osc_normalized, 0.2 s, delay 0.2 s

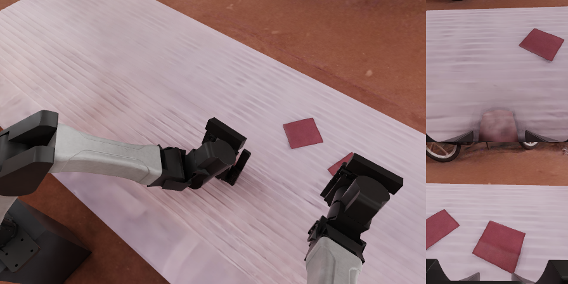R 574 -289 68, 90 3 -44, 4 -100 0, 43. L 489 -7 13, 85 0 -52, -1 -100 -1, 71. Camera 183 -193 698, 41 32 -86, 62 -79 0

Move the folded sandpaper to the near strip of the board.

[0.000, 0.000, 0.000, 0.000, 0.000, 0.000, -0.16, 0.000, 0.000, 0.000, 0.000, 0.000, 0.000, -0.44]
